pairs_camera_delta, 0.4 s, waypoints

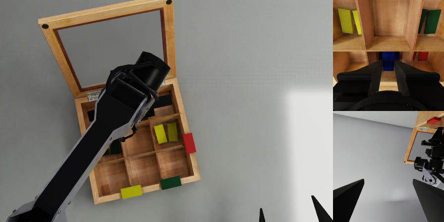R 209 168 635, -24 -95 20, -97 25 4, 88. L -77 -4 815, -7 2 100, -98 21 -7, 21. Camera 869, 4 -17 -98

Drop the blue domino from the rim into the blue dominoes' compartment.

L: position x=-1 y=-1 z=+1 rotation rx=+0.2 ry=-0.2 rz=+0.0 grip=+12
